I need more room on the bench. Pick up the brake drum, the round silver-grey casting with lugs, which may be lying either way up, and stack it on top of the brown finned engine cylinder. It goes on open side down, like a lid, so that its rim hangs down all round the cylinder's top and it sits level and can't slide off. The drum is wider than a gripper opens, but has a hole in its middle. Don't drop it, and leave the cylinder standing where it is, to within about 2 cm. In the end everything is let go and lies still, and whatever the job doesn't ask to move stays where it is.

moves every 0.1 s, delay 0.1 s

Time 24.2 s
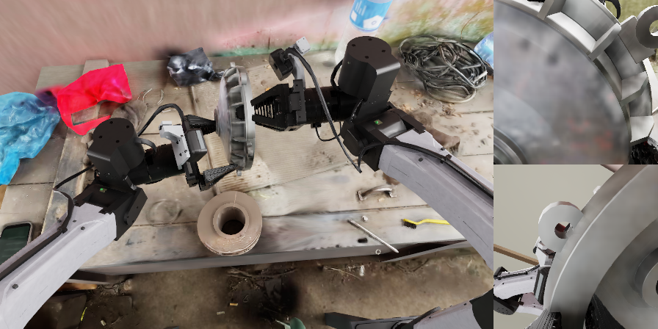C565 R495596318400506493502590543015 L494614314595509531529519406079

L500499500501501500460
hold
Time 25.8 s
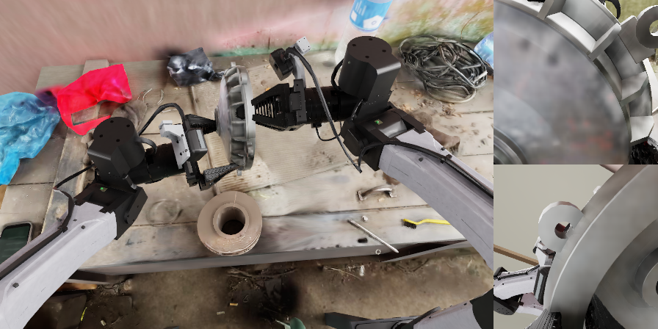C565 R496595318400506493502590543020 L494614314595509531529519406079

R500501501499500499535 L500498499
R500504502497501498508 L500488499506500499490
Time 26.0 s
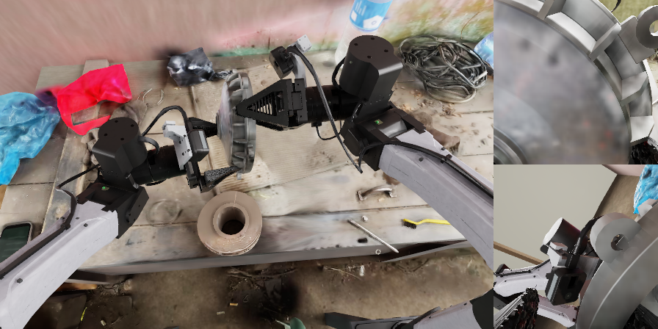C565 R496595318400505492501589545055 L494617314595512530528515405079

R500504502497501498500 L500487499506500499490
R500504502497501498500 L500486499507500498490
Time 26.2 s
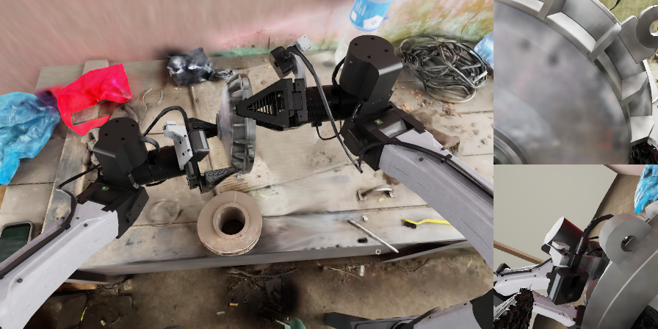C565 R496594318400505492501589545060 L494618314595512530528514405079

R500504502497501499500 L499486500507500498490
R500504502 L499487500506500498490
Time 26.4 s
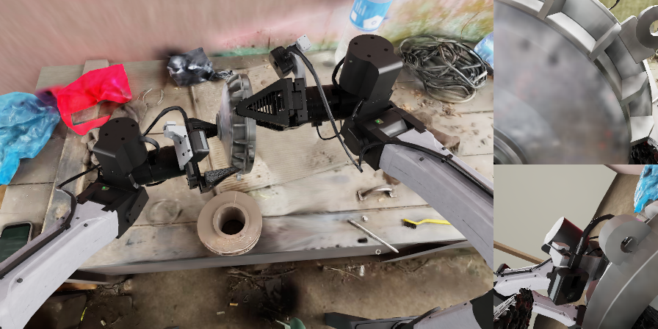C565 R496594317400505491501590544060 L494618314595512530528514405079

R514507505497505499500 L500487499506500498490
R528510508496508498500 L500487499506500498490
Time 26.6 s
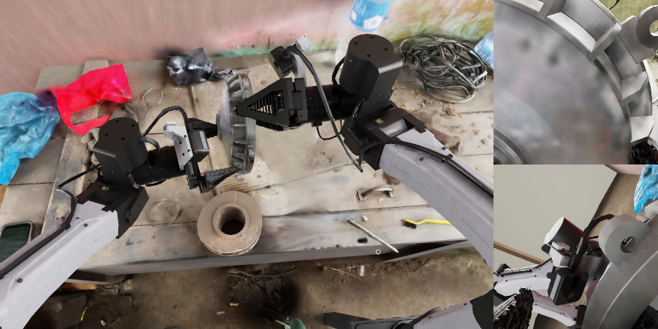C565 R496594318400505491501590544060 L494618314595512530528514405079

R540512510495511498500 L500487499506500498490
R548517510495514496500 L499488500506499498490
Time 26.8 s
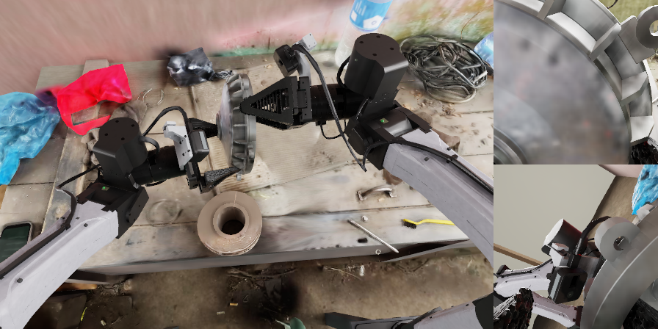C565 R501594320400505497503589545061 L494617314595512529528515405079

R547522509495514495500 L500489500505499499490
R542527508494514494500 L499490500505499499490
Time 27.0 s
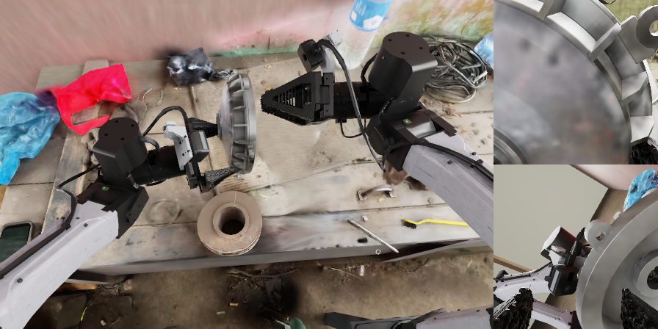C565 R507592321400505502506588546061 L494617314595512530528515405079

R541532509495514492500 L499492497503500505490
R543535511496515489500 L499493495503500512490
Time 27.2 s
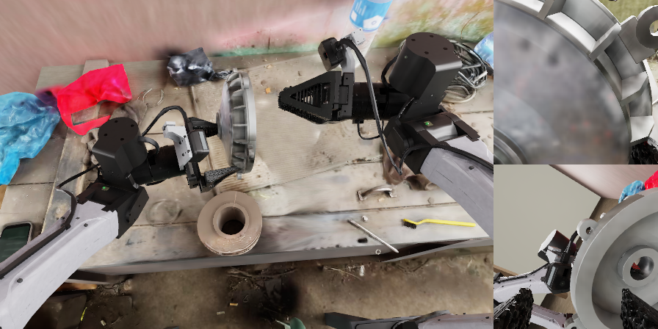C565 R515593323401507510511587548061 L494617314595511530527518405079

R535534509496514489500 L499495495501500513490
R537535505496513487500 L499496494499500517490
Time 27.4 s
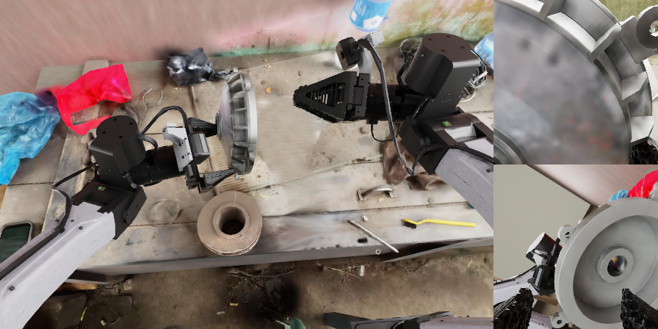C565 R520594325402510516517585549061 L494616313594515529526521406079

R539535501497513486500 L498502491497500520490
R537533500496512487500 L498507490495501519490
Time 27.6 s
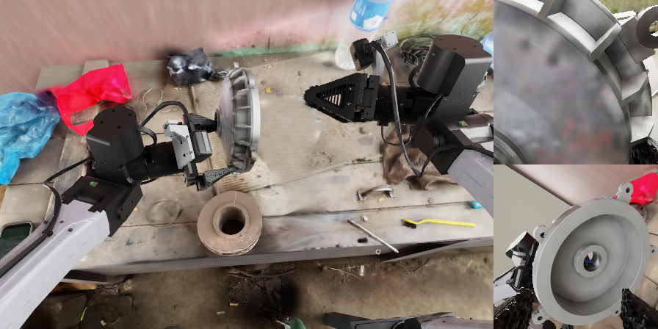C565 R527597326404516524526583550061 L494613313593522530524526406079

R539531495497511486500 L497510486494501520490
R539532490497510484500 L496512483493502521490
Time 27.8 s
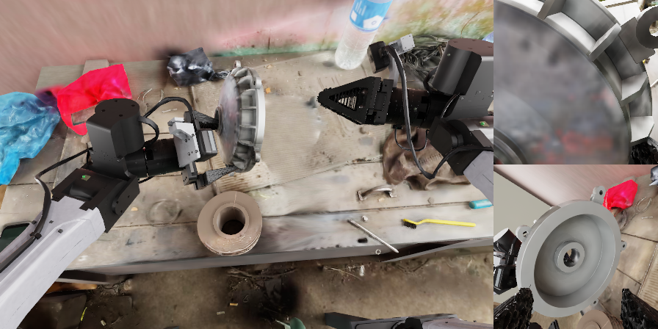C565 R533598327407521530534580550061 L494613312591530530522528407079

R537531489496509485500 L496510482492502520490
R538529484496508484500 L496507481493503519490
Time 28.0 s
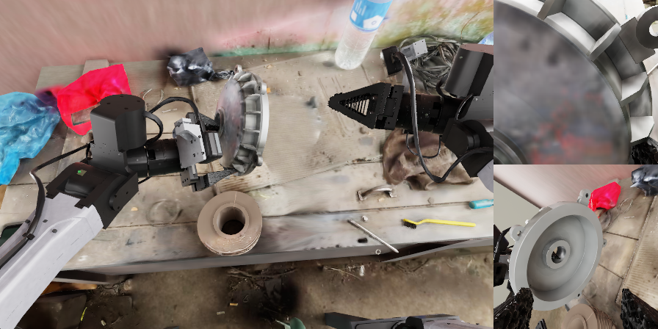C565 R538600326409525534540577550061 L494614311588537530520528406079

R538528479496507483500 L496506480493503519490
R538527476496506483500 L496506480493503519490
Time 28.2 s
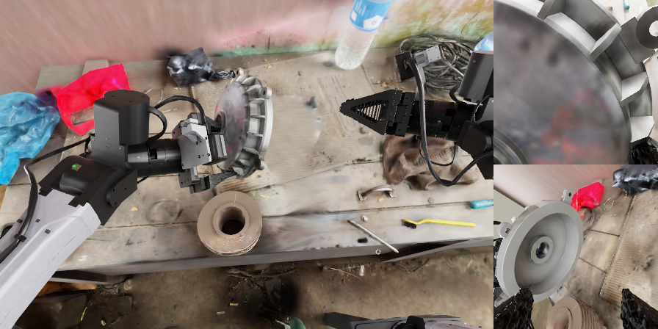C565 R544603325413531538548573549061 L493614310585544529517530406079

R536526469495504483500 L496508480492503519490
R533526464494502484500 L495510479491503519490
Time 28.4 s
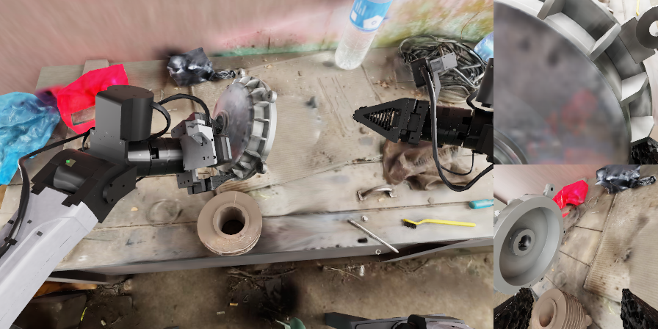C565 R551604322418539543557566549061 L493613308580552529513533406079

R532526461492501484500 L495514480490503520490
R528525456491500485500 L495517480488502521490
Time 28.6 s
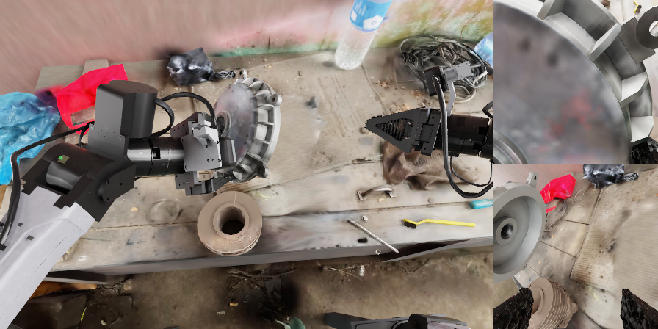C565 R557606317423545544563560549061 L493611306576558529510535407079

R525523452491498485500 L494520481487502521490
R522523449490497487500 L494524481487502522490
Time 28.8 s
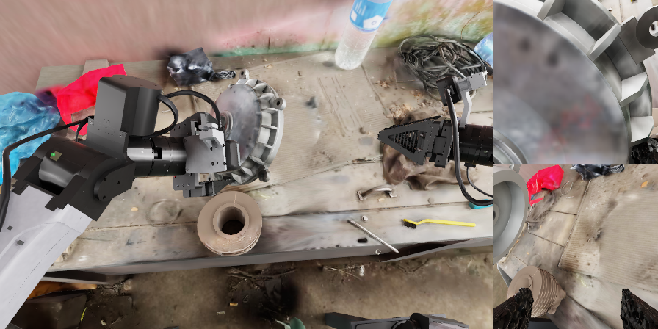C565 R561607314426550545567556549061 L493610305573562529507536407079

R513519460490497491500 L492527480486501525490
R505517472490498496500 L491527478486501528490
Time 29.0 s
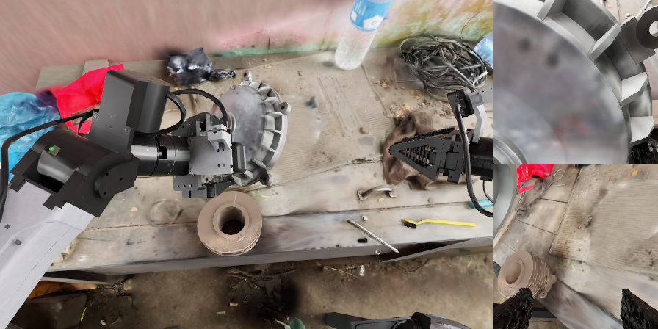C565 R566608307430556545571550549061 L493610304566570528502536407079

R499515482490498499500 L490527475485501530490
R499514487490500501500 L488529473485500531490
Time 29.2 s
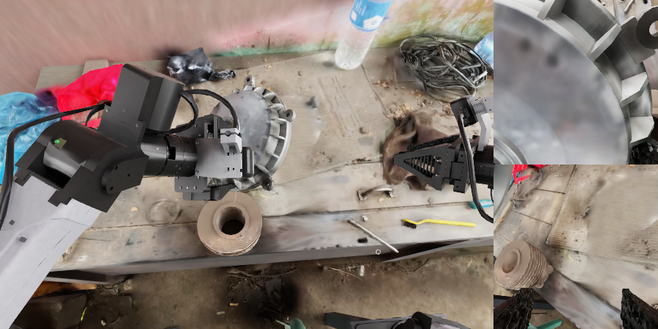C565 R566609306431558543572548550061 L494610303560575527498535406079

R499512490491500502500 L485538466485499533490
R499511491491501502500 L482547460484499535490
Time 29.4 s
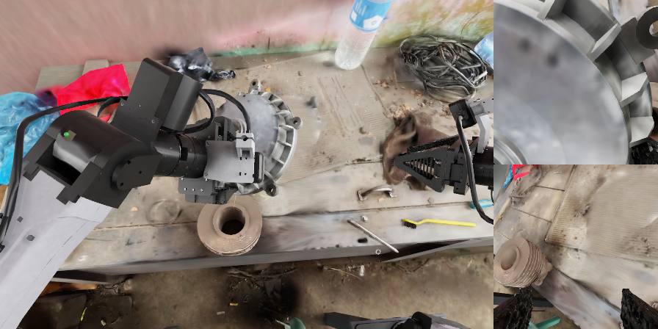C565 R566609305431559542572548551061 L495610300551582526492534406079

R499510493492501502500 L478555456484498534490
R500509495494501502500 L476558457485496532490
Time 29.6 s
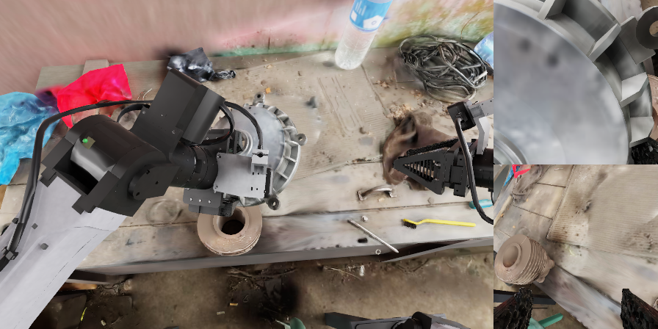C565 R566610303431560541571550549061 L496614294542588522485531406079

R500507497495501502500 L473557460486495530490
R500507499496501502500 L471549468487493526490
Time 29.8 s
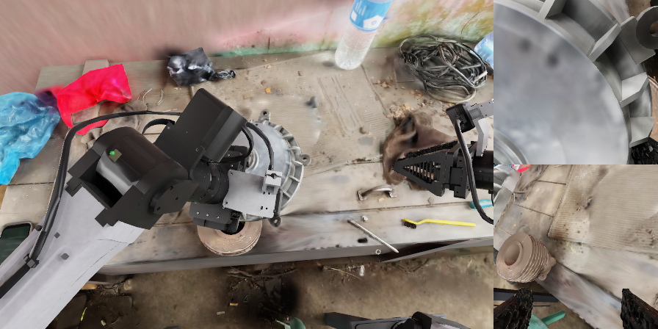C565 R566610303431560540571550548061 L497619291536591520481528406079

R500506499497500501500 L469538472490492522490
R500506500 L468532475492492520490
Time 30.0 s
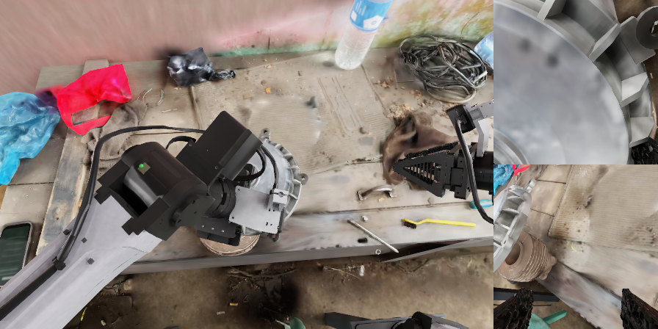C565 R566610303431560539571551548061 L497625287529594517478524406079

R500505501 L467531474492492520490
R500504501 L469526474493492519490
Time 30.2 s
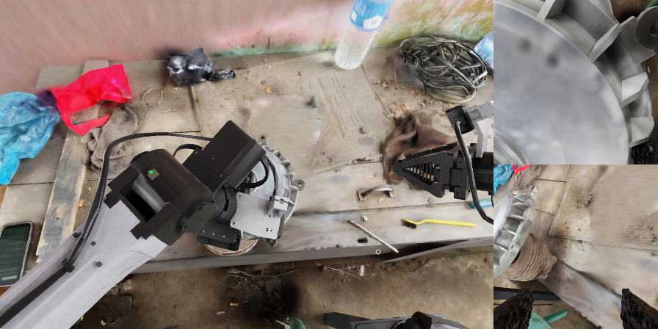C565 R566611302430560539571552547061 L495628285525595517477522405079

R500502501 L471521477494493517490
L471518479495493516490
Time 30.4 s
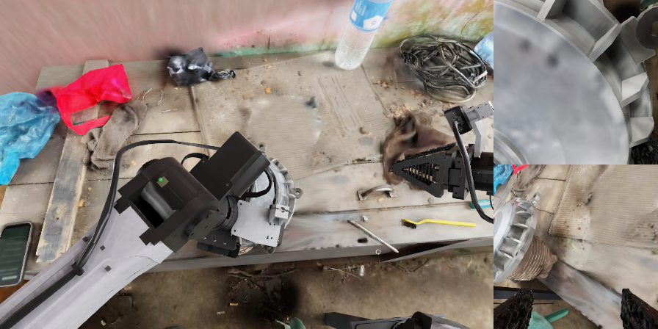C565 R566612303430560538571553547061 L495631283522596515476521405079

L469518480495492516490
L469518481495492516490
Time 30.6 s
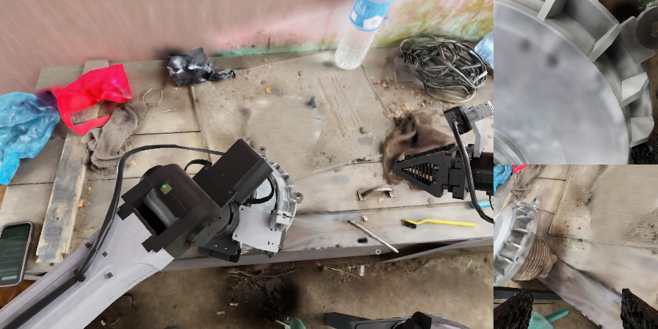C565 R566612303430560538571553547061 L495631282521596516475521405079

L468519480494492517490
L469519481494492517490
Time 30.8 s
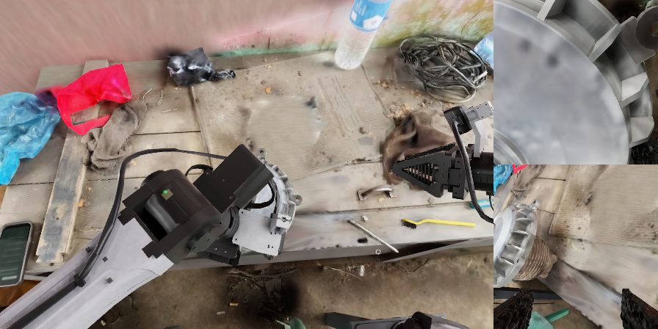C565 R566612303430560538571553547061 L495632281521597516475521405079

L469517483494492516490
L469515485494492515490
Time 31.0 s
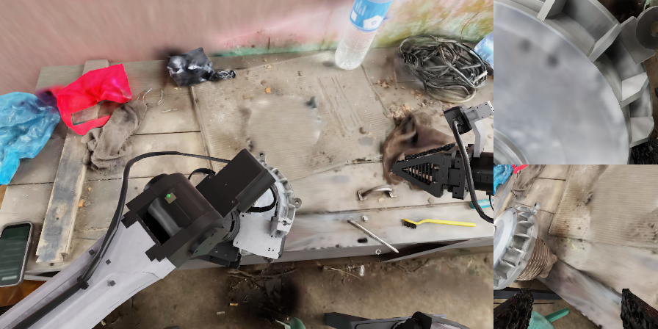C565 R566612303430560538571553547061 L495633280519597516475521405079

L469513486494492515490
L469512486494493515490
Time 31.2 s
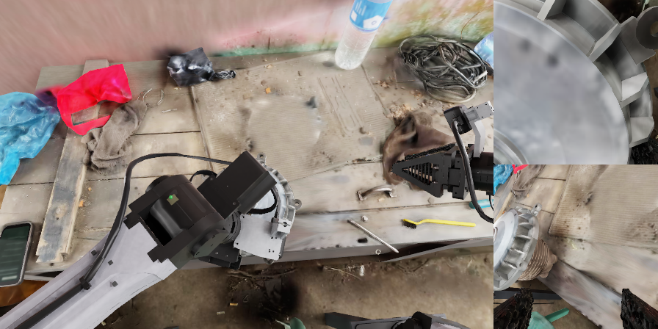C565 R566612303430561538571553547061 L495633280519597516475521405079

L469512486494493515490
L469512486494493515490
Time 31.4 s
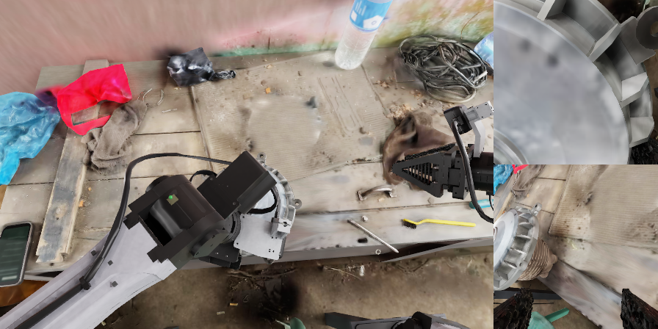C565 R566612303430561538571553547061 L495633280519597516476521405079

L470512485494493515490
L472511485494495514490
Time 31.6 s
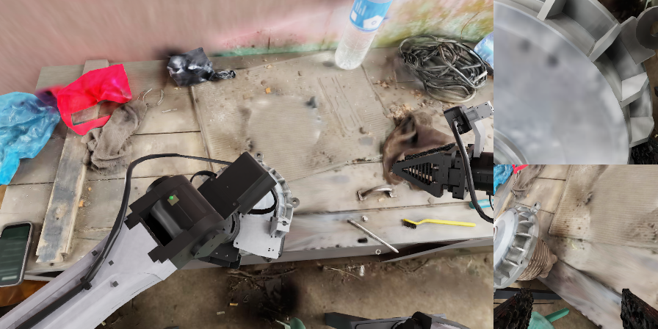C565 R566612303430561538571553547061 L494634280517597517478521405079

L475508484493497512490
L478507485493499510490
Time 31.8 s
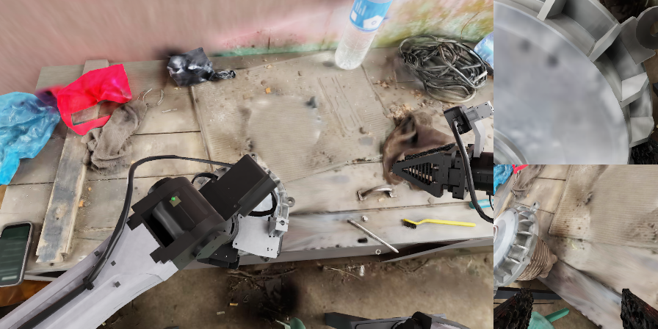C565 R566612303430561538571553547061 L492635280514597518480520404079

L481505486494500508490
L485504488495500507490
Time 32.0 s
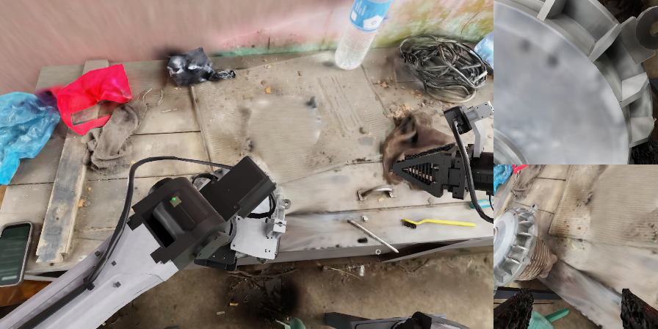C565 R566612303430561538571553547061 L491636278511598516480518404079

L488503490496500506490
L491502493497500504490
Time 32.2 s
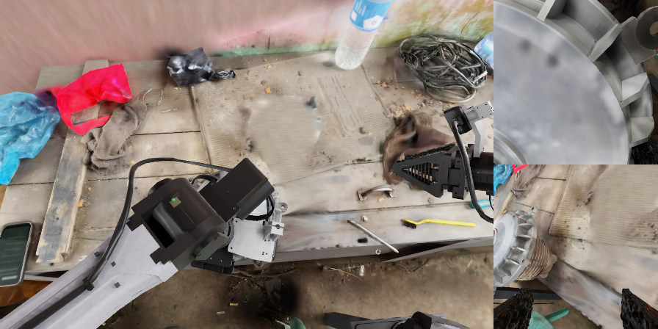C565 R566612303430561538571553547061 L489636277509599514480516403079

L495501495498500503490
L497500497
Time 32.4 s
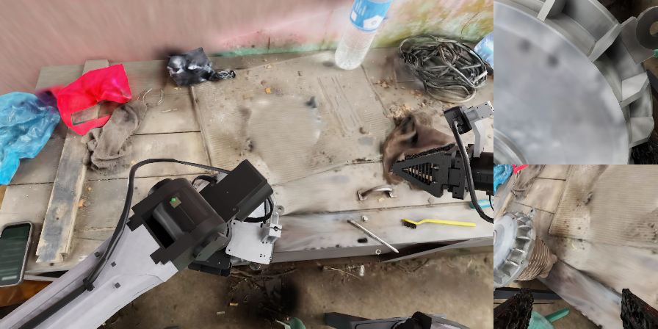C565 R566612303430561538571553547061 L488636276506599513480514403079

L499500499
hold
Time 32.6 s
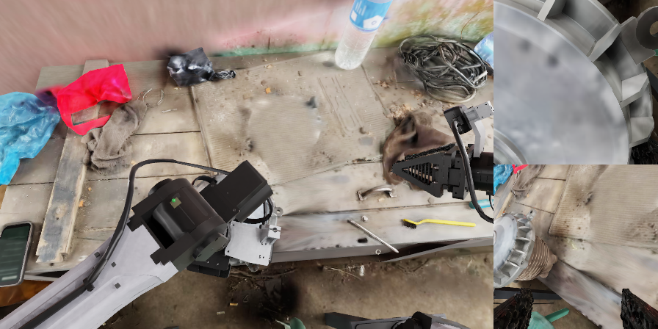C565 R566612303430561538571553547061 L487636276506599512479513403079

hold
hold
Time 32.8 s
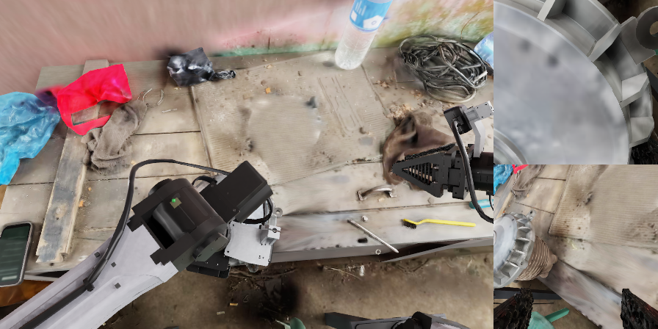C565 R566612303430561538571553547061 L487636276505599512479513403079

L503508499502500501490
L504516497504500502490
L504523497504500502490
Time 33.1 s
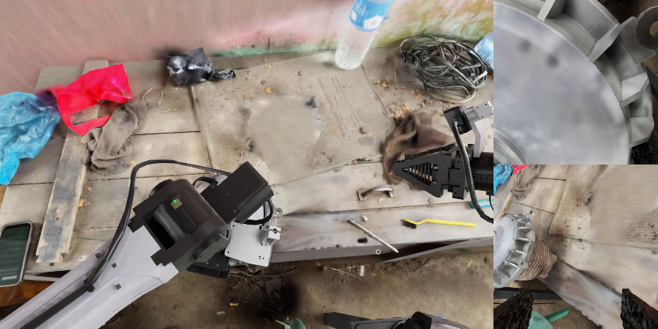C565 R566612303430561538571553547061 L487637275504599513479513403079

L505523501503500500490
L506518508504499497490
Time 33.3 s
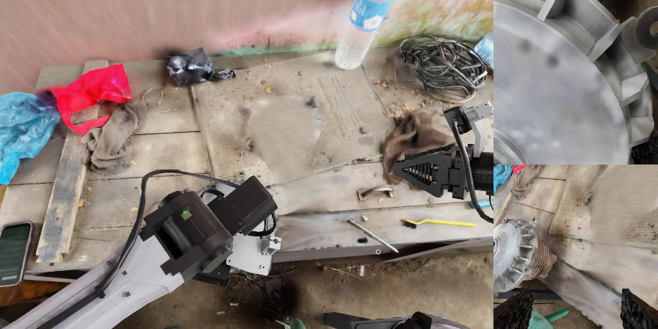C565 R566612303430561538571553547061 L487642273501599513477512403079

L506511508503499497490
L506509508503499497490
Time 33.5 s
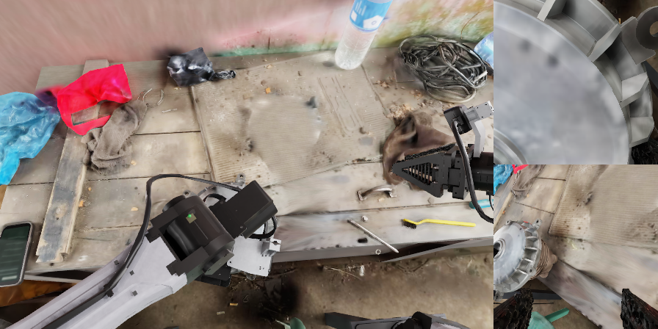C565 R566612303430561538571553547061 L487644273501599513477513403079

L506508508503499497490
L505510507503499497490
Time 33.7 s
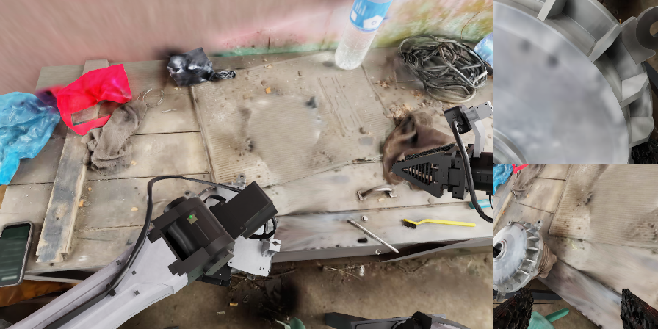C565 R566612303430561538571553547061 L487644273501599513477513403079

L504511506503499497490
L504511506503499497490
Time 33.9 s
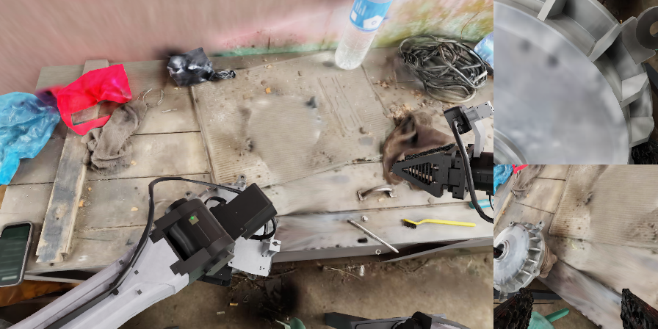C565 R566612303430561538571553547061 L487647273501599513477513403079

L505509507503499497490
L506505508503499497490
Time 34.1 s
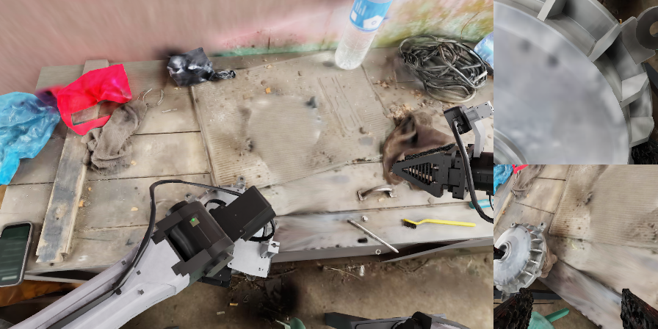C565 R566612303430561538571553547061 L487648273502599514478514404079

L505504507502499498490
L504504506
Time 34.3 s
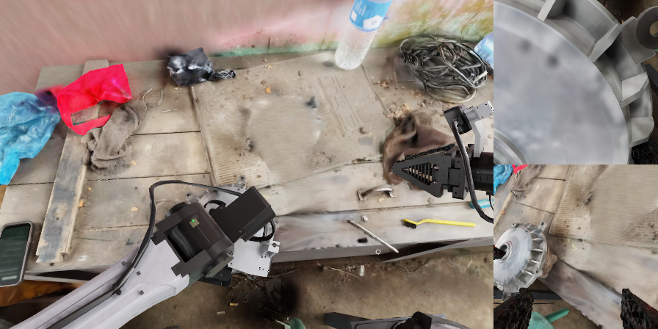C565 R566612303430561538571553547061 L487648273502599514478514404079

L504504506
L504504506
L504504506
L504504505
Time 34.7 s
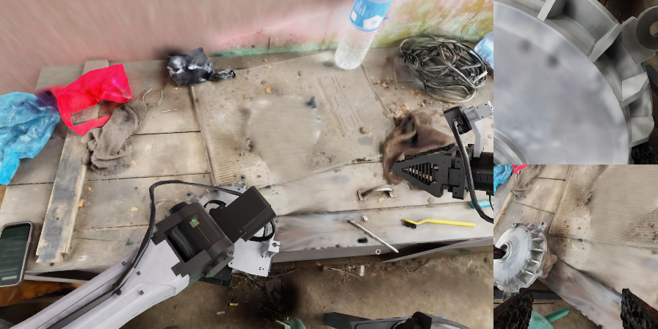C565 R566612303430561538571553547061 L488648274503599515478515404079

L503503504
L502503502
